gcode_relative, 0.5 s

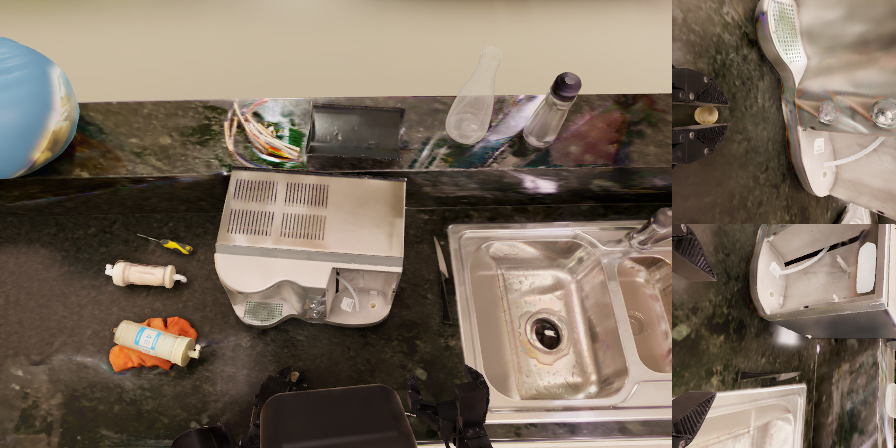R 268 -223 131, 80 13 -58, 14 -99 -1, 103. L 276 71 43, 71 -27 -65, -35 -94 0, 19. Camera 37 -3 1291, 44 -2 -90, -2 -100 1

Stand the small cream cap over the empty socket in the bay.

T2 G91 G1 X49.3 Y-94.8 Z27.3 A0.2 B0.0 C6.3 S7.2
